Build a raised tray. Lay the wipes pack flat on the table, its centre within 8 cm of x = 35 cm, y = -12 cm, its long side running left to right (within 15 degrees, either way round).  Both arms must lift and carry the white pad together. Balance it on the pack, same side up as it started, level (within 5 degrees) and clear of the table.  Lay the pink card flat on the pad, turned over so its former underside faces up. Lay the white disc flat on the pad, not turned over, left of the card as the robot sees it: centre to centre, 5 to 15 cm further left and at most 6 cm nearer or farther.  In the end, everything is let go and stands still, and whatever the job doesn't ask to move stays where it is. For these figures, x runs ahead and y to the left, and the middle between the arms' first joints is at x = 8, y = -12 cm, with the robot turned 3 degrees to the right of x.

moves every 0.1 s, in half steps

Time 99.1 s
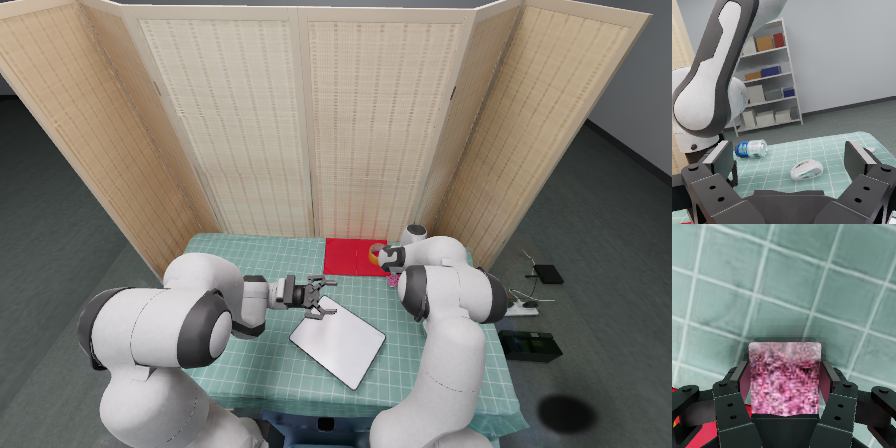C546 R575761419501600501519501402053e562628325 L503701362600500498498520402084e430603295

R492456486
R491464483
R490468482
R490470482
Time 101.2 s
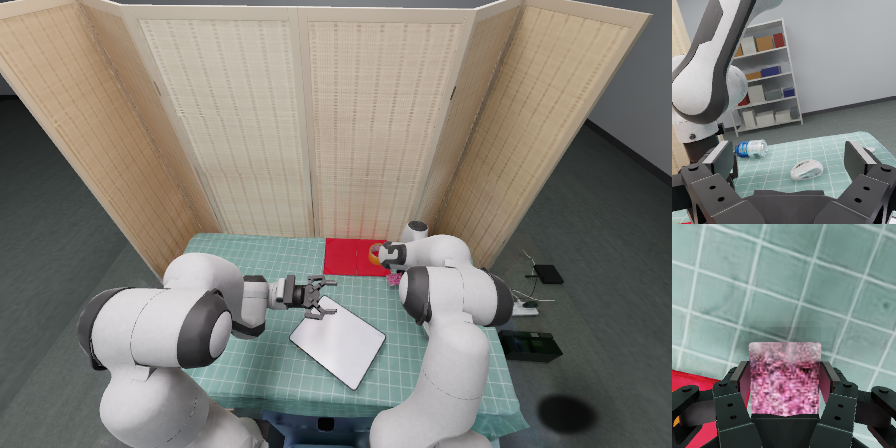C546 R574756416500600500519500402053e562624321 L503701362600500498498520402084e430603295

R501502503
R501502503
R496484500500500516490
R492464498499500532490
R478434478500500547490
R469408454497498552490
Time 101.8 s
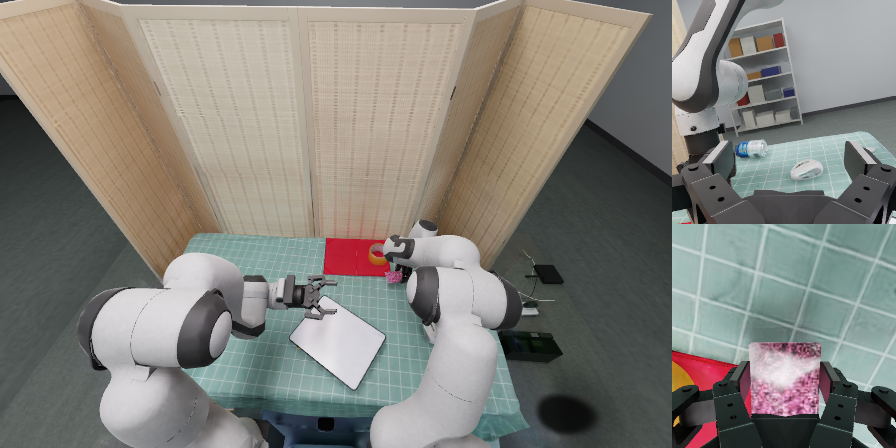C546 R572752417483599502518505402053e566623319 L503701362600500498498520402084e430603295

R451396431498498555490
R433392413498496555490
R417402397497496552490
R412414386497496552490
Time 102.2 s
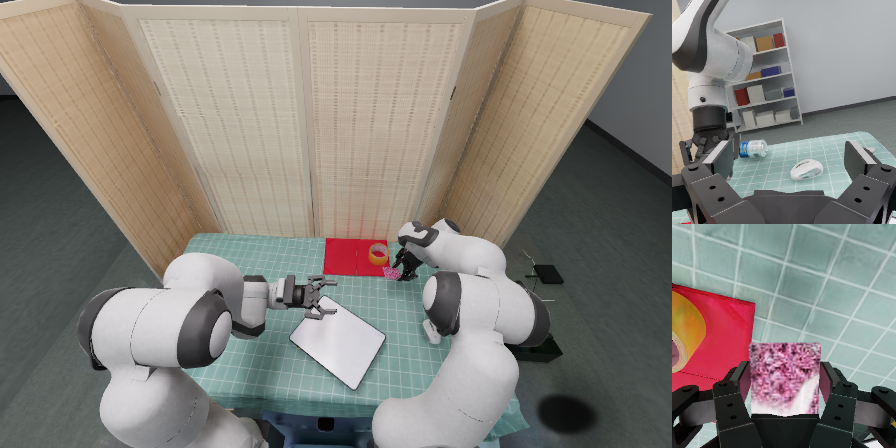C546 R563738410455589503515511402053e571617311 L503701362600500498498520402084e430603295

R415428386496496546490
R420438392495496544490
R434450404496496537490
R433454409497496536490
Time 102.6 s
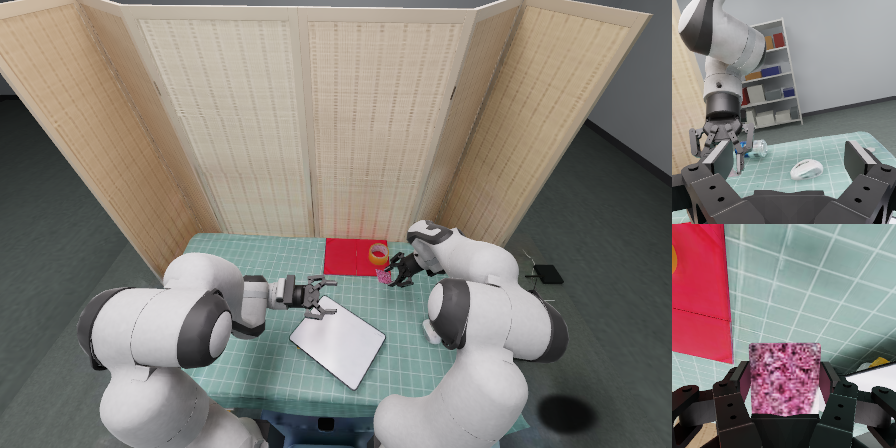C546 R553730400437578503513514402053e570612303 L503701362600500498498520402084e430603295

R433454409497498536490
R436456413497498533490
R433456413496498535490
R430456411496498537490
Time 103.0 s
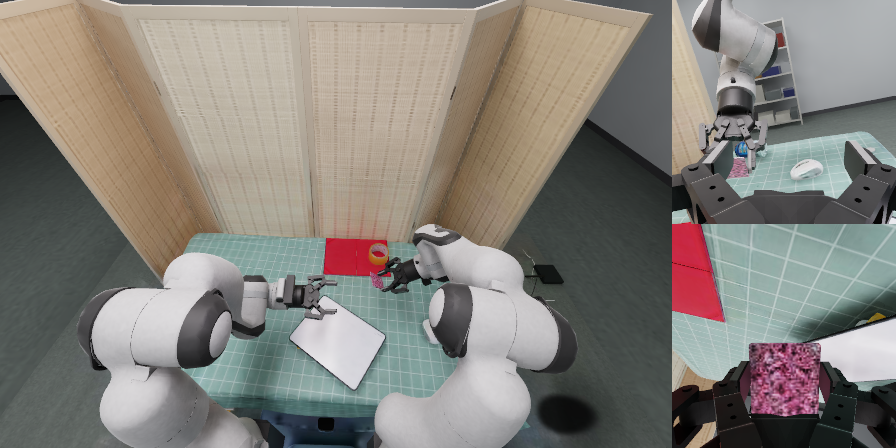C546 R543724391422563503510517402053e569609299 L503701362600500498498520402084e430603295

R434458416497498536490
R431460417497498536490
R427460416499496537490
R431462421498496534490
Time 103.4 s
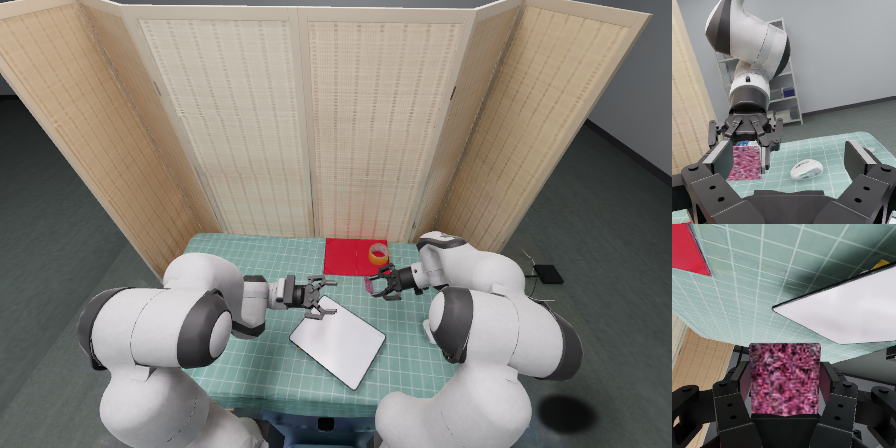C546 R534720384413548503507519402053e568608296 L503701362600500498498520402084e430603295

R426462421497498536490
R424462421496498537490
R429464425497498536490
R425466427497498536490
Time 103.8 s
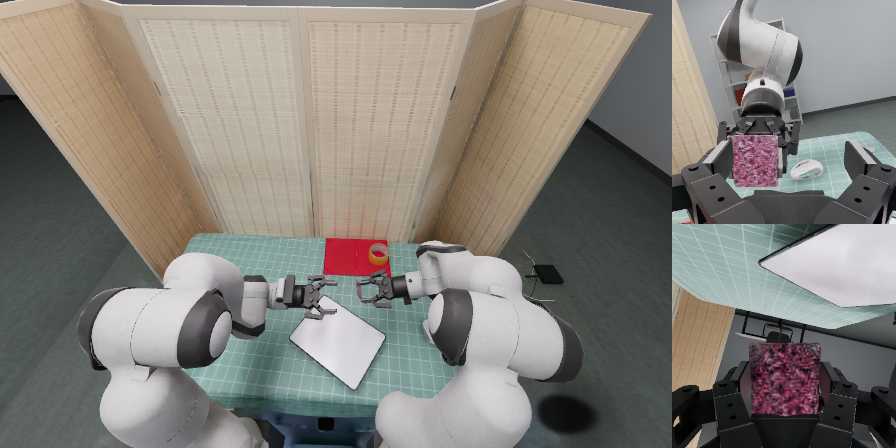C546 R522716375404529503503520402053e567607295 L503701362600500498498520402084e430603295

R426468432497498536490
R429470439498498534490
R446476449498498527490
R453482458497498524490
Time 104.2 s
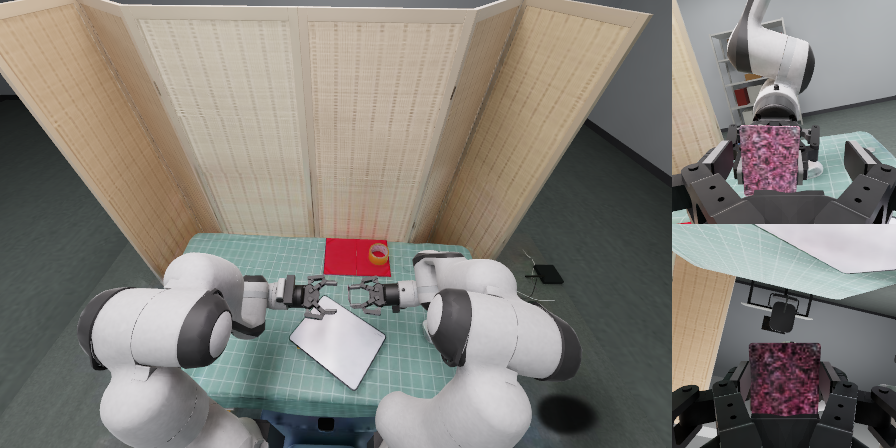C546 R514713370401516503500521402053e566607295 L503701362600500498498520402084e430603295

R458484465498496522490
R459486471497496521490
R463488473497496521490
R466490475496496519490
